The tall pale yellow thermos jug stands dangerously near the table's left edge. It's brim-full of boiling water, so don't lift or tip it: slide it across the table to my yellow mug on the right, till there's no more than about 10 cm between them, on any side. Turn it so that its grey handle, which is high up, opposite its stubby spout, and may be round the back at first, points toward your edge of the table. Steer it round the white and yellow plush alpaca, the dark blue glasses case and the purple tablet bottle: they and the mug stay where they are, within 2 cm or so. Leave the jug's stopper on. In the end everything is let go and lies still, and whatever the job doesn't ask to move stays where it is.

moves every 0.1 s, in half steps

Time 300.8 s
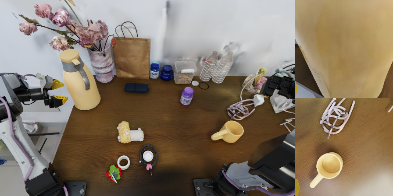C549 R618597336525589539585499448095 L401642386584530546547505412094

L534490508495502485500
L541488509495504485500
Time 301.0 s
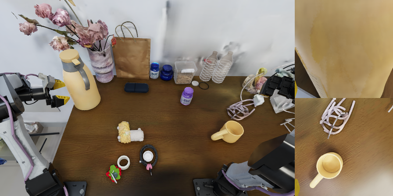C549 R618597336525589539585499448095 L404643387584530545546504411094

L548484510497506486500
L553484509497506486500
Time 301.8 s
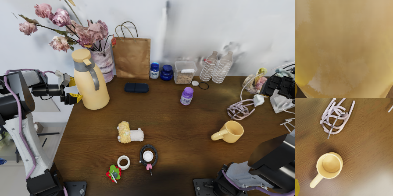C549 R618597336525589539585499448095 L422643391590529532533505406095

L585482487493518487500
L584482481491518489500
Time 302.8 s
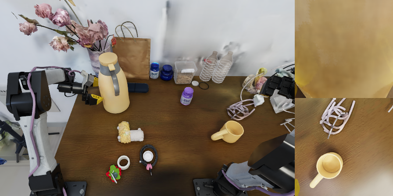C549 R618597336525589539585499448095 L450643387596528510509504401095

L587480467490518493500
L593480467490518493500
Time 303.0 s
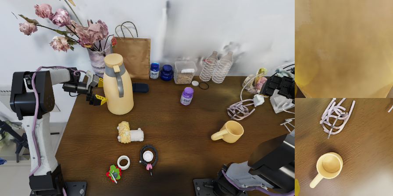C549 R618597336525589539585499448095 L456643386596528506505504400095

L580482471491516495500
L587482470491516495500
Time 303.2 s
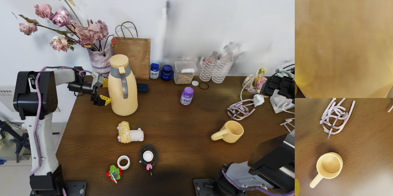C549 R618597336525589539585499448095 L460643385596528503502504400095

L591482471491516495500
L579482473491512495500
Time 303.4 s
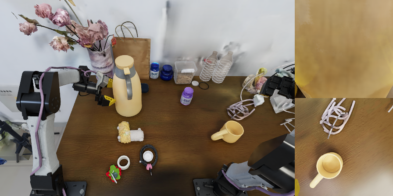C549 R618597336525589539585499448095 L467643384596528499497504400095

L584482473491514495500
L588482471491514495500
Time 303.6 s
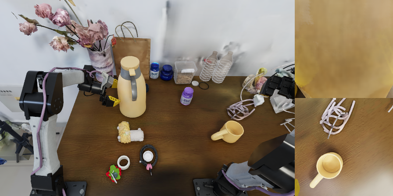C549 R618597336525589539585499448095 L473643383596528496494504400095

L577484474491512495500
L584484470491512495500
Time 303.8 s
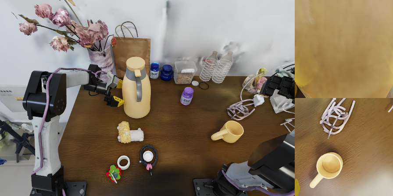C549 R618597336525589539585499448095 L479643382596527493492503400095

L588484468490512496500
L577484471491510497500
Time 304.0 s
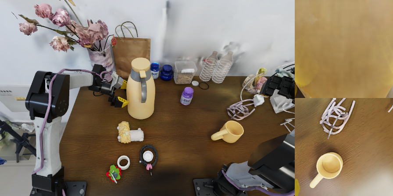C549 R618597336525589539585499448095 L483643381596527491490503401095

L583484468493510496500
L588486465493510496500
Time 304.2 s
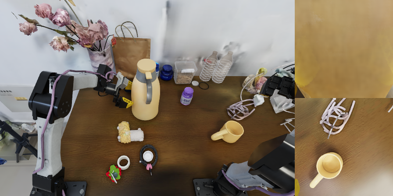C549 R618597336525589539585499448095 L490643380596527488487502401095

L574484469494508497500
L581484467494508497500
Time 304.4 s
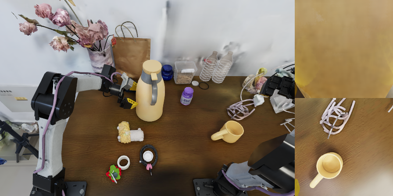C549 R618597336525589539585499448095 L494643378596526487486502401095

L587486464494508497500
L574484469494508497500
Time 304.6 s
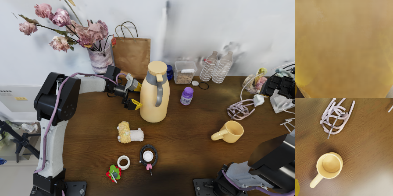C549 R618597336525589539585499448095 L501643377595527485485501401095

L581484464496508499500
L585486463496508499500
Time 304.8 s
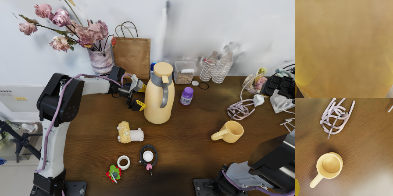C549 R618597336525589539585499448095 L507642375595527484483501401095

L574488469497506497500
L580490466496506496500
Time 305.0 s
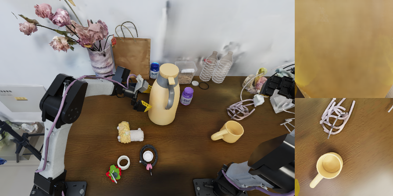C549 R618597336525589539585499448095 L511642373595527484483501401095

L585494463496506496500
L573496467496506496500
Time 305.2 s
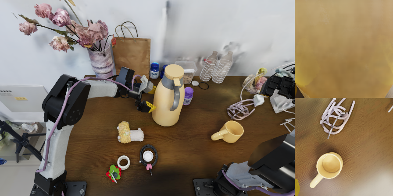C549 R618597336525589539585499448095 L516641372595527484483501401095

L580500466496508496500
L586500466497506497500
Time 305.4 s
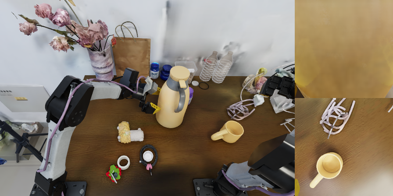C549 R618597336525589539585499448095 L521641370595527483482501402095

L576502473497506497500
L584504470
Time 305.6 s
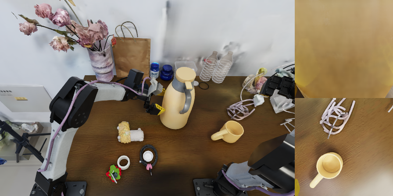C549 R618597336525589539585499448095 L527641368595527482481501402095

L591504468
L570506476
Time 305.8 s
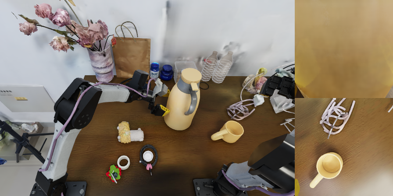C549 R618597336525589539585499448095 L534641366595526482481501402095

L570506476
L567506476
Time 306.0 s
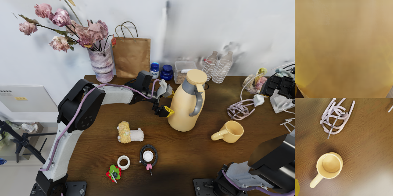C549 R618597336525589539585499448095 L538641365595526481481501402095

L567506479
L567506479
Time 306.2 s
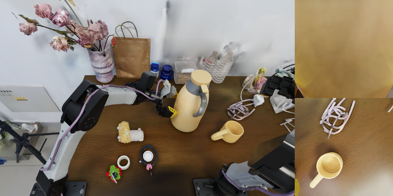C549 R618597336525589539585499448095 L542640364595526481480500402095

L558508480
L548508482497500500500
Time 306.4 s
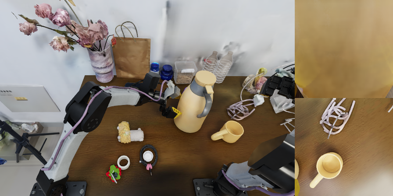C549 R618597336525589539585499448095 L545640363595526481480500402095

L532508487
L524508490
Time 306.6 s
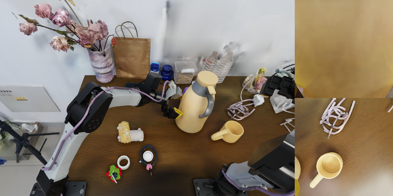C549 R618597336525589539585499448095 L547640363595526482481500402095

L503504494
L486500497499500499500
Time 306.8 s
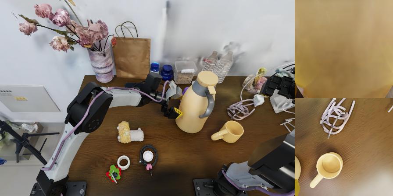C549 R618597336525589539585499448095 L547640363595526482481500402095

L462490502499498499500
L439480506499496499500
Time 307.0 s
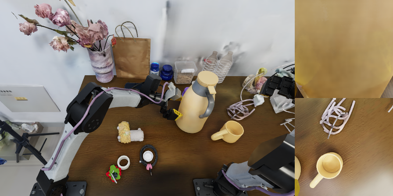C549 R618597336525589539585499448095 L545644362594528482482498402095

L449466507
L444428515506496494500
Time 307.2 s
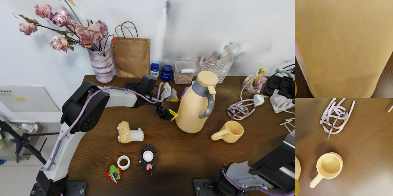C549 R618597336525589539585499448095 L541644363594529484485496401095

L441410513507498493500
L438412504506500494500
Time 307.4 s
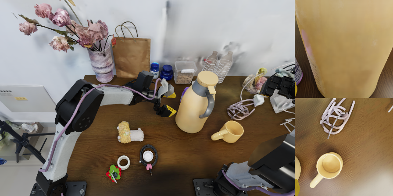C549 R618597336525589539585499448095 L537637365595528487487498401095

L439418503503500494500
L459448497
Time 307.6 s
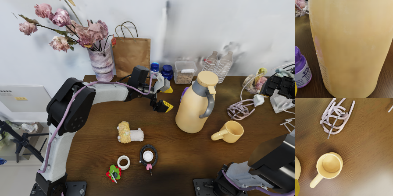C549 R618597336525589539585499448095 L533632367596527489489499401095

L476474488
L488490486499506499500
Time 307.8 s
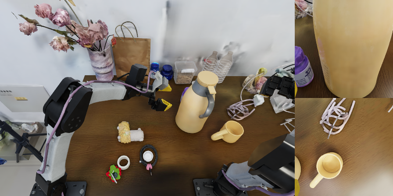C549 R618597336525589539585499448095 L531630367596526490490499401095

L491492486499506499500
L493486487501506499500
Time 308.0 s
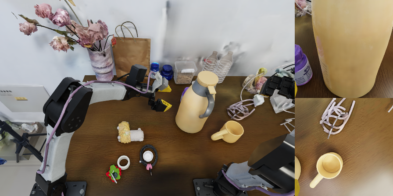C549 R618597336525589539585499448095 L531631367596527489489498401095

L493484487501506499500
L494484489503506497500
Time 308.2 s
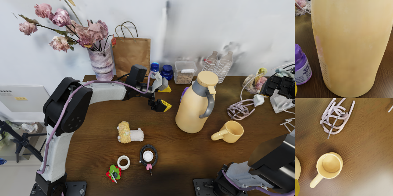C549 R618597336525589539585499448095 L531631366596527489489498401095

L494482489501506496500
L494482489501506496500
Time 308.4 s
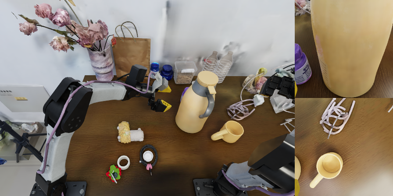C549 R618597336525589539585499448095 L531631366596527489489498401095

L494482489501506496500
L493482490501506496500
L493482490503506497500
L494482492503506497500
L494482492503506497500
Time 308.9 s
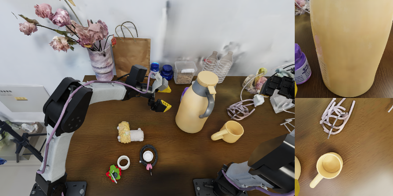C549 R618597336525589539585499448095 L531631366595528489489498401095

L494480492501506496500
L494480492503506494500
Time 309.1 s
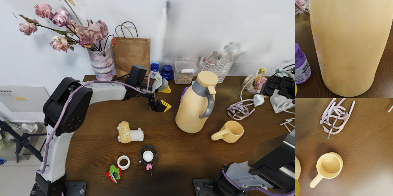C549 R618597336525589539585499448095 L531632366595528489489498401095

L494478492503506494500
L494480492503504494500
L496480493503504494500
L496480493503504494500
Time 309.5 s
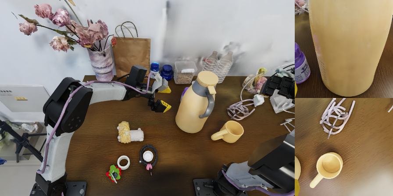C549 R618597336525589539585499448095 L531632366595528489489498401095

L496476493503504494500
L496478493503504494500
L496478493504504496500
L496478493504504496500
L496478493503504494500
L496478493501504496500
L496478493503504494500
L496478493503504494500
L496478493501504496500
L496478493501504496500
L496478493501504496500
L496478493501504496500
L496478493501504496500
L496478493501504496500
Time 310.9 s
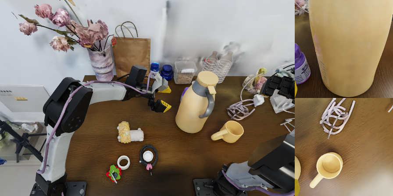C549 R618597336525589539585499448095 L531632366595527488488498401095

L496478493503504497500
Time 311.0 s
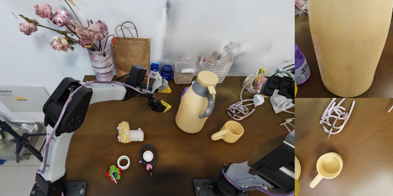C549 R618597336525589539585499448095 L531631366595527488488498401095

done
